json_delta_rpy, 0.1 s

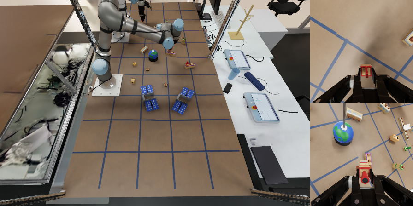R 588 -52 167, -6 41 -91, 46 82 33, 31. L 278 615 63, 0 0 -100, 54 -84 0, 30. Camera 434 -1131 991, -1 49 -87, 100 -1 -1

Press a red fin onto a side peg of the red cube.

{"right": {"position": {"x": -2.3, "y": 4.5, "z": 1.9}, "rotation": {"roll": 0.3, "pitch": 1.8, "yaw": -3.7}, "grip": 0.00}, "left": {"grip": 0.00}}
